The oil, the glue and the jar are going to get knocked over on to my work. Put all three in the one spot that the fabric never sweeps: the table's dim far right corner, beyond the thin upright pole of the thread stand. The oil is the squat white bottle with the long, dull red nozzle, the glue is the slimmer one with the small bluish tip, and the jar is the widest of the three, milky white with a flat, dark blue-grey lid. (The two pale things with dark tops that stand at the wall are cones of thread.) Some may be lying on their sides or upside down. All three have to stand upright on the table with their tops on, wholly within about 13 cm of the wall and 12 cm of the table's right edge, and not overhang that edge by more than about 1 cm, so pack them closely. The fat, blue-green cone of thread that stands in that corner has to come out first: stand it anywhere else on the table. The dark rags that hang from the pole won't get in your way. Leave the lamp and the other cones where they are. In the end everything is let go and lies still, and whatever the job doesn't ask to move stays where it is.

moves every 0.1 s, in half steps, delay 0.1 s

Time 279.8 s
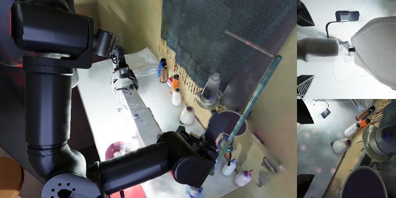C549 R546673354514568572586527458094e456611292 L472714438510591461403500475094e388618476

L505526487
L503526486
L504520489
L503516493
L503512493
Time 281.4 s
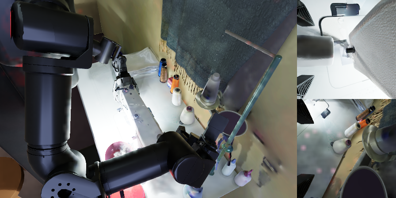C549 R546673354514568572586527458094e456611292 L474724434510591461403500476091e393622472

L500500500500500500460
L498500499500500500460
L497500501500500500460
L499500502500500500460
L499500502500500500460
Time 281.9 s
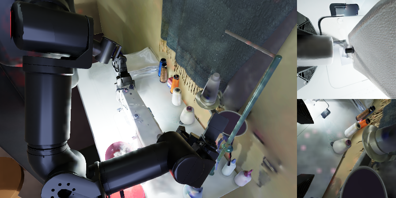C549 R546673354514568572586527458094e456611292 L474724434510591460403500476059e393622472

L498480499
L498462499
L502446501
L501438503
L501460503
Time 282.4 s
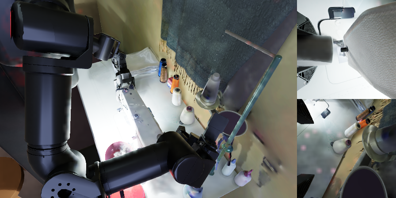C549 R546673354514568572586527458094e456611292 L474716434510591460403500477059e391620473

L499486502
hold
hold
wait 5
R495496507 L494494515
R490494513502500501500 L486488531
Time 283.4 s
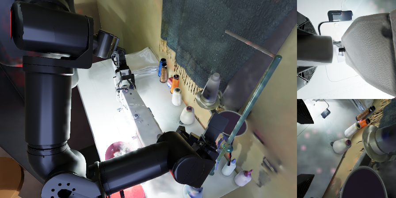C549 R546673354514568572586527458094e456611292 L473712434510591460403500476059e389619475

R489492517 L486482542503506497490
R487494516504500501500 L490478543508512497490
R487492516 L499476534511518494490
R487494516502498501500 L510476530513524490490
R486492518502498501500 L519478518513526488490
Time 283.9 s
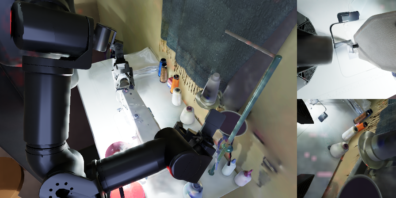C549 R544672358513567573586529458094e455612292 L471708443509593464401504483059e386615480

R485492522504498501500 L522480515515528489490
R482490523 L526480506515528489490
R482490525503500503500 L528482506515528489490
R481488527506498502500 L527482502513528488490
R483488526 L527482502515528489490
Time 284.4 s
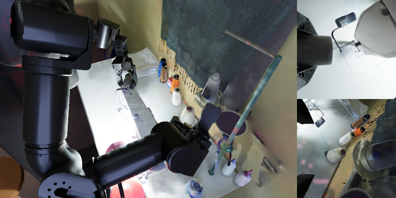C549 R541669364511565575586531460094e453613293 L476703446511596475402514511059e391613486

R482488525504498501500 L530482501516528487490
R481488527 L531482497514528486490
R481490527504500501500 L530482499515528489490
R481490527506500502500 L530482499515528489490
R482490525 L532482495515528489490
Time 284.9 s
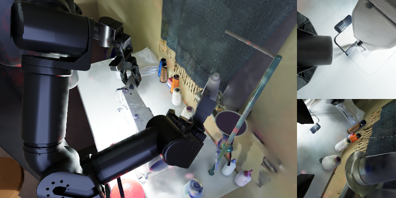C549 R537666369510563577587533462094e452614295 L481700447515598484408520534059e395612488

R482488525504498501500 L531482493515528489490
R481488527 L533482492513528488490
R481490527503498503500 L534482490514528486490
R481490527504498501500 L533482492516526487490
R483488528504498501500 L531480486513526488490
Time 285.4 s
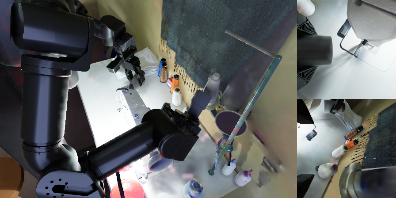C549 R533663376508560580586536465094e450615297 L489696447523597494423521560059e401612490

R483488528504500501500 L532480485513528488490
R483488528504500501500 L534482485515528489490
R483488528506498502500 L533482483515528489490
R481488527 L533480483515528489490
R483488528504500501500 L533480483513528488490
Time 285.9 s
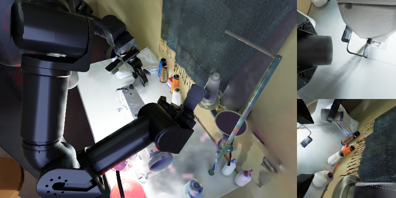C549 R529661382506557582586538466094e449616299 L495692444530595501440519578059e407612490

R485488528 L533480481513528488490
R483490528504498501500 L531480480516528487490
R483490528 L530480478516528487490
R485490528504498501500 L527482474513528488490
R484488530506500500500 L529480475513528488490
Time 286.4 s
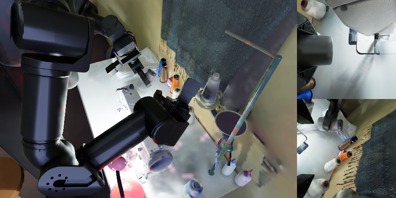C549 R524658389505555583586540469094e447618301 L502688441541591506465510593059e413612490

R486490531 L529480475515528489490
R484492530504498501500 L529480475515528489490
R485494528 L530480473515528489490
R488494530504498501500 L529480475515528489490
R486494531 L528480472515528489490
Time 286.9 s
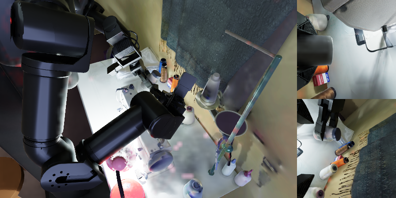C549 R521656397503552585586542471094e446619304 L508684436551586507488499599059e420611490

R488494532 L527480474515528489490e524500492
R488496530502500501500 L526478472513528488490
R490496531e504502501 L526480472513528488490
R494504528e507500498 L526480472515528489490
R498510523502498501500 L525480473515526489490
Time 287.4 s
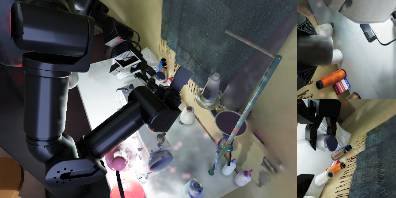C549 R518656404503551586586543471094e446621307 L514680430560580505512485598059e426610489

R499508514 L518484481509518493490
R499508513 L513488484509516495490
R499506514 L515488484509516493490
R500506515 L514488482509516495490
R501504509 L510492487506510496490
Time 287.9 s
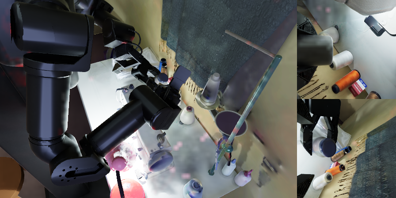C549 R518657408502550587586544473094e448621308 L518677427565576502525475593059e430609489

R501506509e507498494 L511492489504508495490
R500508511e509498493 L509492488503510497490
R500508511 L510490487506512496490
R500506511 L511490487507512494490
R502504507 L506494490503508497490
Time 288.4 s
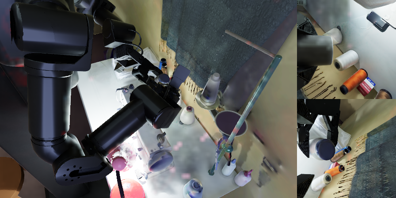C549 R518659411502550587586544473094e449621308 L520676425568573501532470590059e433608489

L504496495
L501498496
L501500496
L501500496
hold
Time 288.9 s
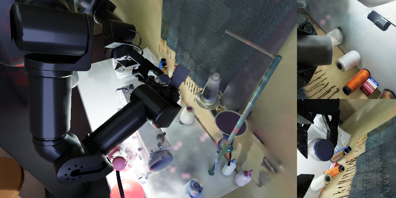C549 R518659411502550587586544473094e450622309 L520675424569573500534469589059e434607489

hold
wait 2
R500516522502500501495
R502530539503500503495
R498528538502498505495
R500520532
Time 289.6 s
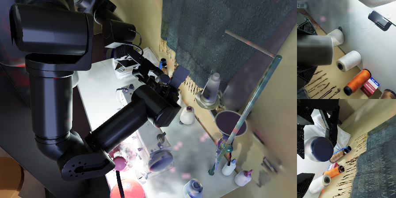C549 R518663416502549587585545473091e451623311 L520675424569573499534469589059e434607489

R501516530
R498512527e516502504
R498510523e516500498
R499512514
R497510514
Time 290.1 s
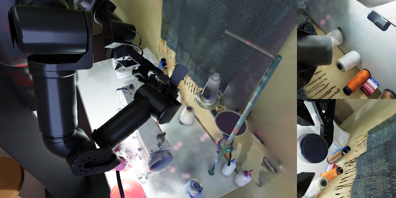C549 R519666423502549587585545473089e454624314 L520675424568573500534468588059e434607489

R495510513
R492510514501500503500 L503496499
R492512514e512498496 L503496499
R491512512e514496491 L503496499
R490510503 L503496499
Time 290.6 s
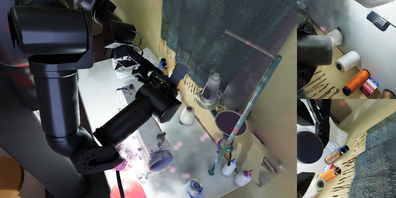C549 R520667426503548588585545473089e455624315 L520676424568573500534468588059e434607489

R489508500
R490508498
R488508497
R488508497
R490508498
R490508498
R490508498
R490508498
R490508498
R490508498
R490508498
R490508498
R490508498499498504460
R490508498499498504460
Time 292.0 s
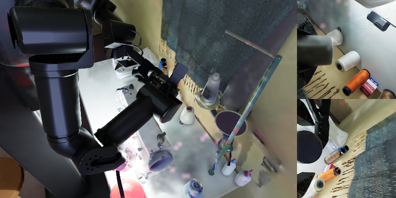C549 R520667426502548588585545473087e457624315 L520676424568573500534468589059e434607489

R490510498499498502460
R494504500499498502460 L497504503
R494504498499500502460 L495506502
R494504498499500502460 L497506501
R496504499500500500460 L497504503
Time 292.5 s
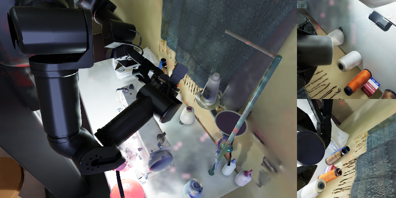C549 R519668426501548588585546474064e457624315 L520675423569573499534469589059e434608488

hold
hold
hold
hold
L499502502502498501519
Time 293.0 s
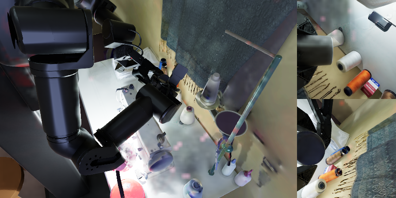C549 R519668426501548588585546474064e456624315 L520675423569573499534469589059e434608488

L499502502500498500519
L502502501500500500517
L498502499499500502508
R502494501
R502494501
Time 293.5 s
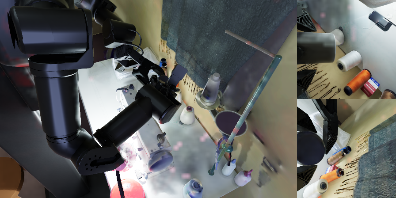C549 R518669426501548588585546474064e456624315 L520675424569573500534469589076e434608488

R504496501
R504496501
R502496501 L484480498
L469458497
R507502492 L460444493
R514506486 L455442493
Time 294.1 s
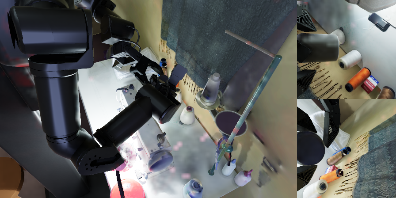C549 R518669426501548588585546474064e456624314 L517669423568573500533468589077e433607490

R515510482498502499490 L458448492
R520512476 L459448495
R525516469496502499490e519492479 L458442498
R526520465e519490479 L461444500
R534518457496502499490 L473460502
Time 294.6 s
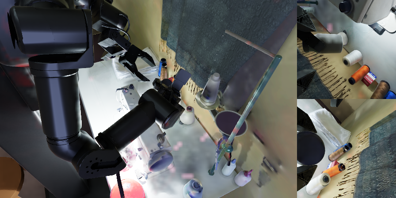C549 R521671422501548588584546473064e458623312 L507657423568573500533468589077e431606492

R538520446496504499490 L481472503
R546522437494504498490 L484474507
R527516459 L490484503
R526514456496504499490 L497494503
R530510445494506498490
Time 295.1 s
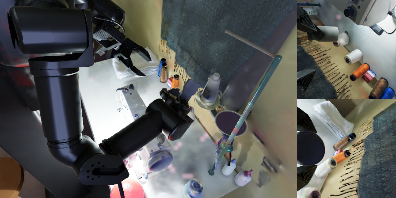C549 R530675410504551586585544470064e461620306 L502649423568573500533469589077e430604494

R537518428493508497490
R520512454496504499490
R518512453494504500490
R523510442493506497490
R531512426491508496490
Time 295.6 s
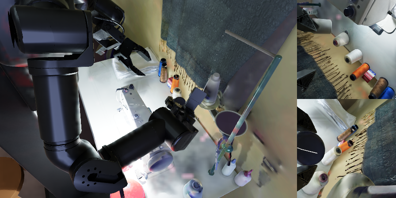C549 R536677397508555583584541465064e461618302 L502649423568573500533469589077e430604494

R516510453494504498490
R517508451494506498490
R520508439493508497490
R525510424491508496490
R516506453494504498490
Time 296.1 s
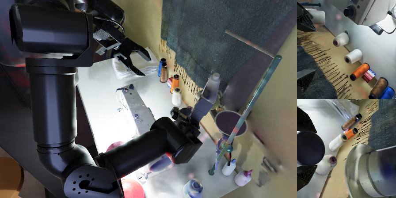C549 R541679383514559579583537458064e459615297 L502649423568573500534469589077e430604494

R516506453494506498490
R520506439493508497490
R524508423491508496490
R515506450494506498490
R515506450493506497490e490496494
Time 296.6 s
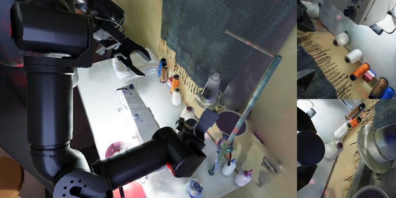C549 R546680369519563575581532452064e458612292 L502649423568573500534469589077e430604494

R518506438491508496490
R522504427491510496490
R515504452494506498490
R516506448494506498490
R520506437493508497490
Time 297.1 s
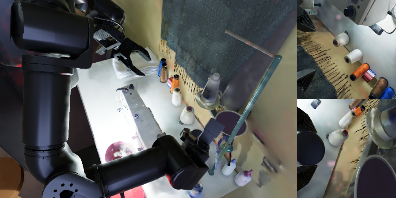C549 R550681356525566570579527446064e456610290 L502649423568573500534469589077e430604494

R526508422489510496490
R516504453493506497490
R519504452493506497490
R526504439491508496490
R533506423489510496490
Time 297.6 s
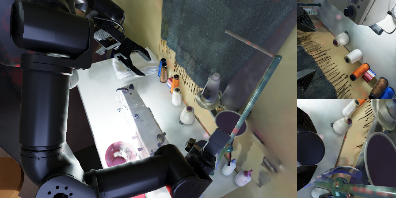C549 R555682343531570565577522440064e456608287 L502649423568573500534469589077e430604494

R521504452493506497490
R528506455493506497490
R540506447491508494490
R551506436490512494490
R534502462493508495490
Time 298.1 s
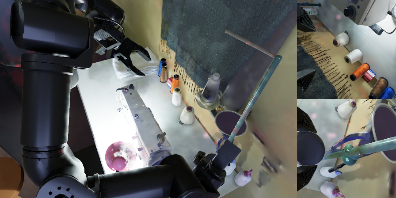C549 R562684329537573557573515433064e459606286 L502649423568573500534469589077e430604494

R536512469495506496490
R547526463493508495490
R554534455489510496490
R536520473493506497490
R533528487496506499490
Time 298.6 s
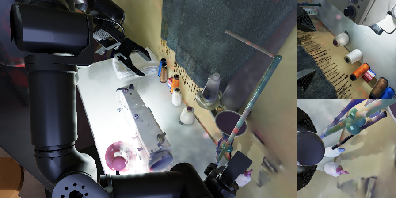C549 R572689320543575550569508428064e465608289 L502649423568573500534469589077e430604494

R540548492494506498490
R546560492494506498490
R544556513
R539550526
R533542530
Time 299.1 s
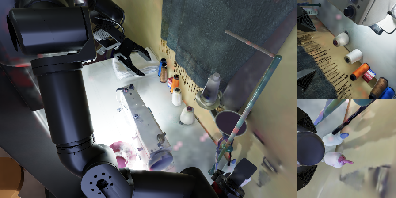C549 R581701319546577545566505425064e475611296 L502649423568573500534469589077e430604494

R525532523
R521526519
R518522515
R515520512
R513516510
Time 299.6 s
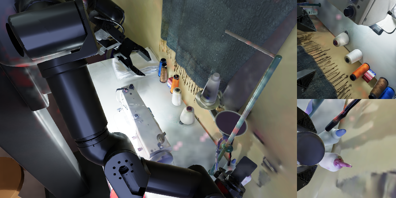C549 R586708324546576546566505425064e484612304 L502649423568573500534469589077e430604494

R510514508
R508508507
R504508506
R505510504
R505514504
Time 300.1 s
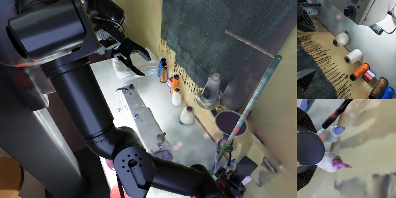C549 R588711325546576545566505425064e488612308 L502649423568573500534469589077e430604494

R504512506
R504506506
hold
hold
R497502501
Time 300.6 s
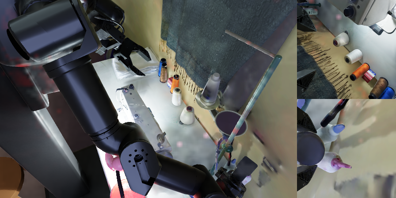C549 R589712326546576545566505425064e491611311 L502649423568573500534469589077e430604494

R497502501
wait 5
R498502499500500500514
R498502499500502500508
R498502499500502500507
hold
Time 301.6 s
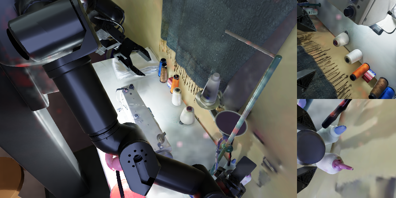C549 R588713326546577545566505425070e491612311 L502649423568573500534469589077e430604494

R505496498
R504496500
R503498499
R492482488
R480468479
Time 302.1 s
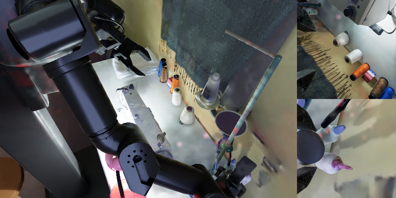C549 R588712326546576545566505425071e489612309 L502649423568573500534469589077e430604494

R466452465
R458444460
R457442457
R458446460
R473470475
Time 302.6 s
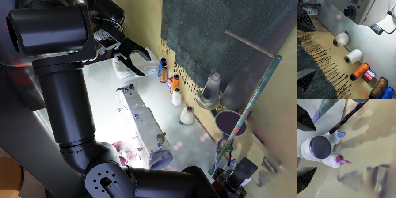C549 R581699319547576546565505425071e475611296 L502649423568573500534469589077e430604494

R487492489
R496502500
hold
hold
hold
